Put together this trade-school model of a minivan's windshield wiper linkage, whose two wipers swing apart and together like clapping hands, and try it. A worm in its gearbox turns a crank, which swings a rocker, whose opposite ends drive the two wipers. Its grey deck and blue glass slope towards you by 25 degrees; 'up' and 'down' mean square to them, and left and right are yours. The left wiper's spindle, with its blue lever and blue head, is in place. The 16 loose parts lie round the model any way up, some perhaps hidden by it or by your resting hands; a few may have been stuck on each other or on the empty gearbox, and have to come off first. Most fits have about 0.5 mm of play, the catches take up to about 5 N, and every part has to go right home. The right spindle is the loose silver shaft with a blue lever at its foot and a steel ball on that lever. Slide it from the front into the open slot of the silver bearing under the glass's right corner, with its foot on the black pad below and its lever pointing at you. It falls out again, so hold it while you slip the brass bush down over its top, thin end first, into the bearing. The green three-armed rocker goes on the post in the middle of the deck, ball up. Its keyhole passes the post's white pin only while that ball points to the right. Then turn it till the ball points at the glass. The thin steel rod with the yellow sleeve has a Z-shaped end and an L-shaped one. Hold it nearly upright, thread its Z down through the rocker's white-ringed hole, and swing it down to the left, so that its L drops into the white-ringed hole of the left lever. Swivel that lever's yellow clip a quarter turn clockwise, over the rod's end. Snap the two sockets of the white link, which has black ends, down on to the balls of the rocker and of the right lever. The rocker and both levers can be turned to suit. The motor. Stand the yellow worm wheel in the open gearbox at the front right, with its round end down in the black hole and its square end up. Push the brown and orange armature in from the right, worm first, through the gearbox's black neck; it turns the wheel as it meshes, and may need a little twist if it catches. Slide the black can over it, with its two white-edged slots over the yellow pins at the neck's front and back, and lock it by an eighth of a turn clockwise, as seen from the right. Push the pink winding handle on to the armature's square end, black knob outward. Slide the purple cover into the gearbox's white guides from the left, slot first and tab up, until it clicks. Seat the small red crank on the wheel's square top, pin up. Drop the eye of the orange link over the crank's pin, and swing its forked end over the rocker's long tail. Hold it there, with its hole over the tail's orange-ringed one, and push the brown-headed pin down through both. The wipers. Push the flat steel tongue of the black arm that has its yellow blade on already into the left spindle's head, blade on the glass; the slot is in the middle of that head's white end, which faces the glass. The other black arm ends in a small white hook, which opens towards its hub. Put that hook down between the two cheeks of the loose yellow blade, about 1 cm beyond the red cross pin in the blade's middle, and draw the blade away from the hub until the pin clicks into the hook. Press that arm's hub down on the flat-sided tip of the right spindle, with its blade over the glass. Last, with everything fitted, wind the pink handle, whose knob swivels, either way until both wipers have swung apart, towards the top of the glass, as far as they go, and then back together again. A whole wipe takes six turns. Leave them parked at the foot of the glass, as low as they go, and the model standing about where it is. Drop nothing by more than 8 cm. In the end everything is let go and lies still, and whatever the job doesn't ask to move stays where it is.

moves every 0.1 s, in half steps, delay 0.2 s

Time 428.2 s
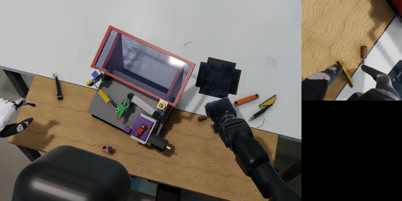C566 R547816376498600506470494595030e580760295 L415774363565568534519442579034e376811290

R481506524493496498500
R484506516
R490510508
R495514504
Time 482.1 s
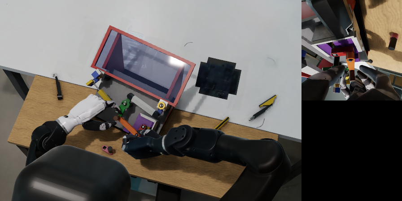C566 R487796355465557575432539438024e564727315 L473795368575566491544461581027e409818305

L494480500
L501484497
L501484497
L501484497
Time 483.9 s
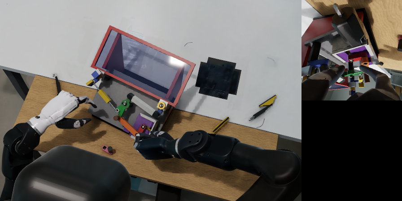C566 R498794354475559577421533448024e572726308 L454784367575566504537454581034e397816305

R559512512492526509500 L426488494508484506500
R558512510492526509500 L423486492508484506500
R557512512494526508500 L427486491508486504500
R558514514494526508500 L425488492508486506500
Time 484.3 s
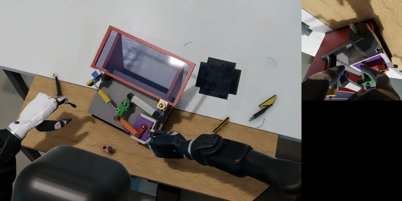C566 R509796356484562577411525462024e578728302 L438780366572567516529450581034e387815299

R558514514494526508500 L425486492508484506500
R557514512494526508500 L425486492508484506500
R561516513492528509500 L427486491508486506500
R565520516492530509500 L425486492508486506500
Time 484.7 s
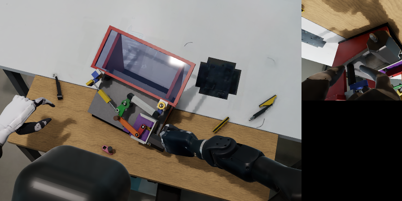C566 R519798359494565576405518477024e582730297 L424777364569568527522445581034e379813293

R553516514496524506500 L439492495506488504500
R558518514494528506500 L468500498501492502500
R565520518492532509500e517526475 L489504499
R549516513496522506500e513524481
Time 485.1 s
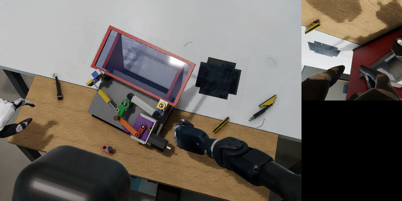C566 R528800362503568574401513491024e584732294 L414774363565568534518442579034e375811289

R554528505491524505500
R565532510490532508500
R550522510495524504500
R550522510495524504500
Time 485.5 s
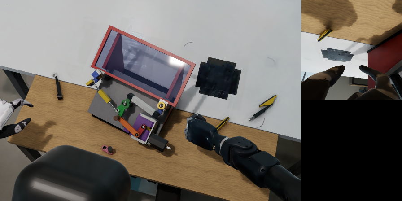C566 R537802366512571570401508509024e586736291 L414774363565568534518442580034e374811288

R556522517492530509500
R544516512496522506500
R544520512495522504500
R557522519494530508500
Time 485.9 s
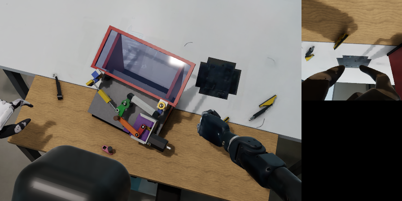C566 R548806369521575563404505526024e587738289 L414775363565568534518443580034e374811288

R569526523494536508500
R566530520492538507500
R563532519492538507500
R560530522494536508500e495532504
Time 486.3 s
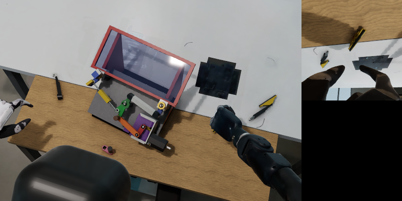C566 R560809372530578554412501547024e587741289 L413775363565568534518443580034e374811288

R560530520494536508500
R558536514491536510500
R551536512490534508500
R541528516494534506500
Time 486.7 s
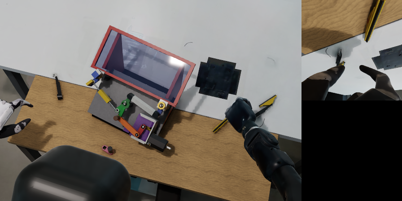C566 R573812378538582543427498569024e586745290 L413775363565568534518443580034e374811288

R518518511498520505500
R514520510499510503500
R520520510499510503500
R523518511499510503500
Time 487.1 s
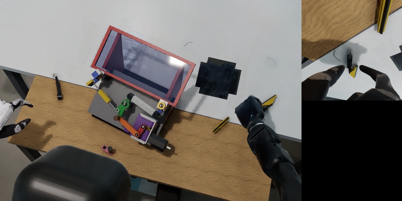C566 R580816380541585532441498581024e584749293 L413775363565568534518443580034e374811288

R511516507
R504516507
R502516506
R503518503
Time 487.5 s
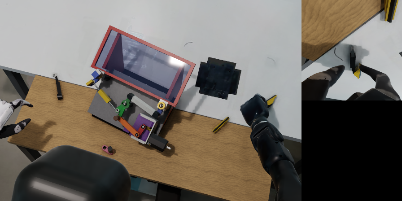C566 R585819382542586529446498584024e582751295 L413775363565568534518443580034e374811288

R503520503
R503520503
R501516504
R499512503
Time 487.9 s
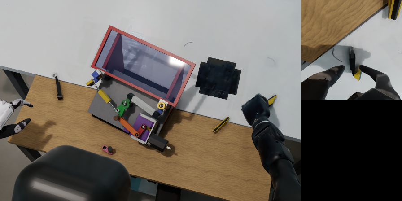C566 R586821383542586529446498584024e581753296 L413775363565568534518443580034e374811288

R498508501
R497504499
R497504499
hold
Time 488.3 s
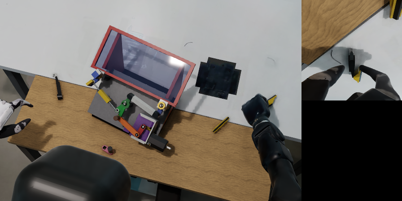C566 R586822383542586529446498584024e580754297 L413775363565568534518443580034e374811288

R503508501
R505514502
R506516504500498500500
R503518503
R503514501
R501512502497498499500
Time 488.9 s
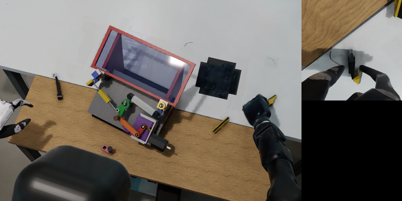C566 R588824384541586530446497584024e579756298 L413775363565568534518443580034e374811288

R501512504
R501510504500496500500
R499508503
R500506500
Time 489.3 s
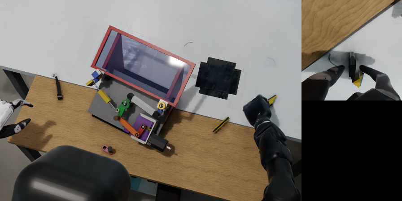C566 R588826385541586530445498583024e578757299 L413775363565568534518443580034e374811288

hold
hold
hold
hold
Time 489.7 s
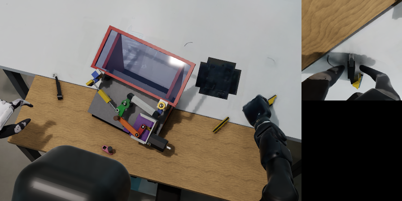C566 R588827385540586530444497583024e577758299 L413775363565568534518443580034e374811288

R502504499500500500491
R501506497500500500491
R501506497500500500492
R500502500500500500494
hold
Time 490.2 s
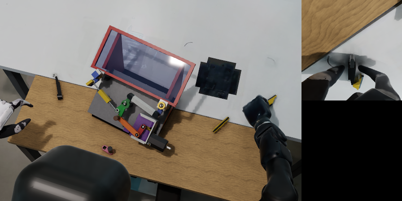C566 R588827385540586530444497583020e577758299 L413775363565568534518443580034e374811288

hold
hold
hold
R500500500500500500487
R500500500500500500487
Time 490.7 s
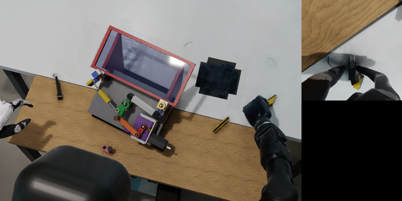C566 R588828385540586530444497583015e577758299 L413775363565568534518443580034e374811288

R500500500500500500494
R500500500500500500494
R500500500500500500494
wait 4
R500492500
R500484500
R502468499
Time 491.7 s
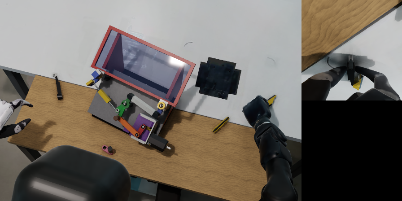C566 R588828385540586530444497583011e577758299 L413775363565568534518443580034e374811288

R504456501
R511462502
R512476504
R508488504
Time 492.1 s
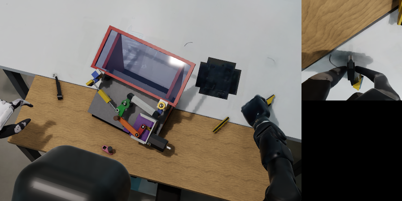C566 R587824384540587530443499582011e579756298 L413775363565568534518443580034e374811288

R503492503
R503492501
R503494501
R504494501
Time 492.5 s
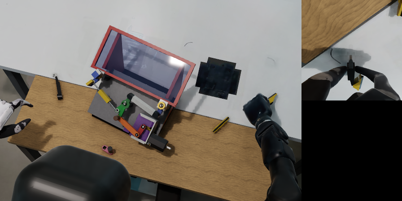C566 R588823384540587530443499582011e579754298 L413775363565568534518443580034e374811288

R503496501
hold
hold
hold
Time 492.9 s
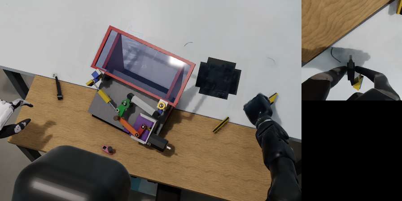C566 R588822384540587530443498582011e579754298 L413775363565568534518443580034e374811288

R482478491499502504494 L528488495506512498491
R464458483499502509494 L554476492513524495491
R452442476498502526494 L575468491518530492500
R454438471495506542494 L584464492520530491500
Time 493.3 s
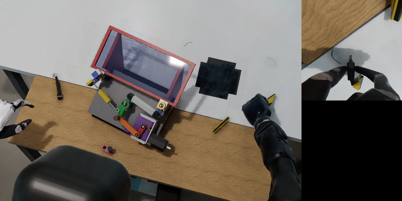C566 R585821383538588528444498583011e581753296 L416774362566567533521441578033e375811289

R456442464493506547494 L589464489521532488500
R455446462492506545494 L592462485521532488500e534508545
R455450462492506545494 L595462482521530488500e540508543
R454452463490506546494 L599464479523530488500
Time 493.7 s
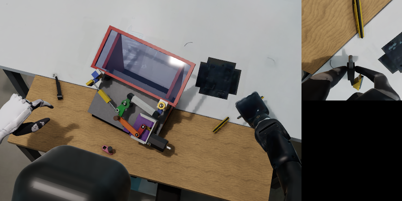C566 R573809378511596524450484585011e586746291 L431768360576559527532430564031e381813296

R456456464488506546494 L599464475523526488500
R456460464488506546494 L600462472523524486500
R457464466488508546494 L602462463523520486500e568512527
R456468464488506546494 L602462457521516487500e568510519
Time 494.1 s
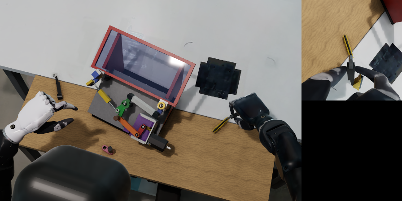C566 R562798372478596519461474588011e589744285 L449762356584549520536419547031e391815303

R457472466488506546494 L595468451518512490500
R457474466486506547494 L589470451518508490500
R456478469486506547494 L579476458515504489500
R456478469486506547494e506536473 L569482466512502492500e555508488
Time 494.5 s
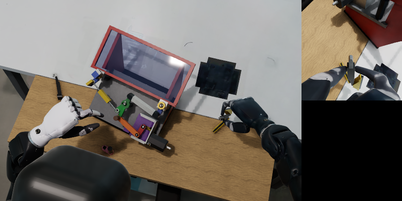C566 R552789367447583514476469592011e591744280 L467756349589541520533412533031e404817306

R456480469485504548494e503544472 L553496488506500494500e520502497
R459496465480504547494 L541508507
R459506465480504547494 L523512511
R456492471485506548494 L511504502e481496513
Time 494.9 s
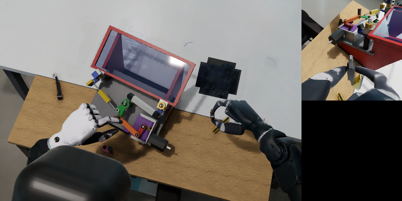C566 R541780362419558510491471595010e592750275 L479755346591535524529408527031e414819305

R456486475485506548494e495556474 L503498497e472494516
R456490475485504548494e490564476
R452508470481502551494
R450514471479502551494
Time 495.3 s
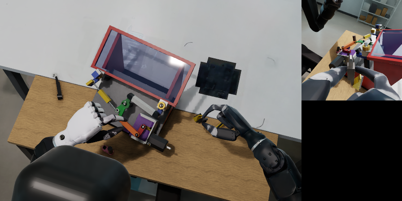C566 R535773359406532510502476597010e592756272 L481755347591535522529408527031e412818305

R452498476484502552494 Le479494513
R454492478485502549494 Le475494515
R453492480485500549494e468582481
R453490480486500551494e459592480
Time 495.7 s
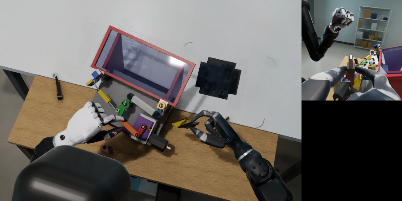C566 R525771354401495511511491599010e589768269 L481755347591535523529408527031e410818306

R448508478483498555494
R445514476481498555494
R454498482485500554494 Le482494510
R454488484489498554494 Le482494510
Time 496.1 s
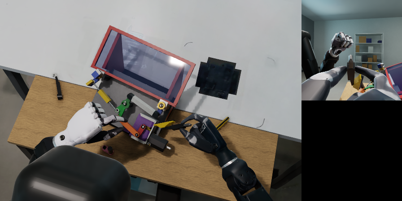C566 R519768352407466512513502599010e583780266 L481755347591535523529408527031e409818307

R456490488489498554494e418598483
R458492489489500554494e403602482
R452504489486496558494
R452506489486494558494
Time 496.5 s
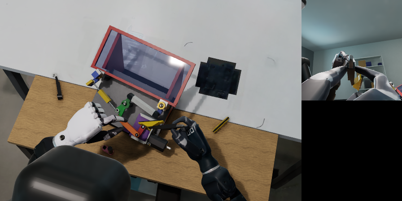C566 R513763350424437516511511599010e573793265 L481755347591535523529408527031e407817308

R462496494490498556494e385578484
R465492495492498558494e371574483
R460500495488496559494
R460500495488494559494
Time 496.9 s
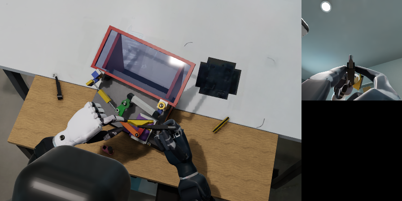C566 R507762349450416520504520598010e555807263 L481755347591535523529408527031e407817308

R478496497494498538494
R489498498499500515494e446518491 Le492496507
Re471510491 Le492496507
R493504498
